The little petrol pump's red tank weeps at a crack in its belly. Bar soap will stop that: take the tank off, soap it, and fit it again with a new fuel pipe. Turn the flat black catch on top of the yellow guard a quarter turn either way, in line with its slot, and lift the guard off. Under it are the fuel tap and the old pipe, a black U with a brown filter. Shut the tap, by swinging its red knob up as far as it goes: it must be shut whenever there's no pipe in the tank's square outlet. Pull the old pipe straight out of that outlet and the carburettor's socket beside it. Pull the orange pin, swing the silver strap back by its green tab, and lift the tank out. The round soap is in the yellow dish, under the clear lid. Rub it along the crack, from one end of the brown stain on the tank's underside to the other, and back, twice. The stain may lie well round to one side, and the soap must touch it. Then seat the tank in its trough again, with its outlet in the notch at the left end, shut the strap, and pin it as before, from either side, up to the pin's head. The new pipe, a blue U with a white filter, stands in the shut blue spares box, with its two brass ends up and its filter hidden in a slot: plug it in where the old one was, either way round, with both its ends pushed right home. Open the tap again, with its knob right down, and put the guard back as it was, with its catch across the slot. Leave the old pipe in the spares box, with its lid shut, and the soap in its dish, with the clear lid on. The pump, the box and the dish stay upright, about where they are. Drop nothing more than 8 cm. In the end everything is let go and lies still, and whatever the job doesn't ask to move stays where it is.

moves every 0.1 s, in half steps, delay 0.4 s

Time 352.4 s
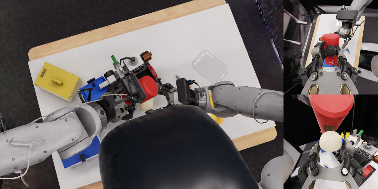C579 R500767299401489496494519598069e615719280 L496743300562562549549518415030e394666238

R502496502
R500496502
R500496502
R500496502
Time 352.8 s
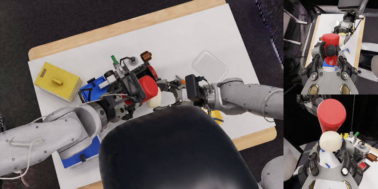C579 R505762300401489496494519598069e620715278 L496743300562562549549518415030e394666238

R500496502
R500496502
R500496502
R500496502
R522516500
R547536499502498498490
R543542496501498494490
R540546495504496478490
R540546493508494467490
R545542498509492461490
R543538498509492461490
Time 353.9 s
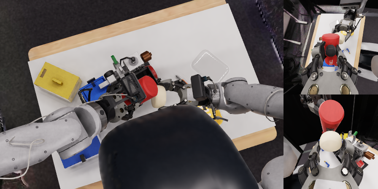C579 R509764301401488495493517598069e621714278 L496743300562562549549518415030e394666238

R541536498511492461490
R540536495511492461490
R539536497511492461490
R541536498511492463490
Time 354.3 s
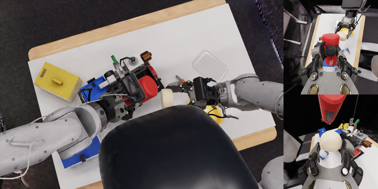C579 R516773300401510491492514599069e625709276 L496743300562562549549518415030e394666238

R541536498511490463490
R539536497511490461490
R539534499511492461490
R539532499511492463490
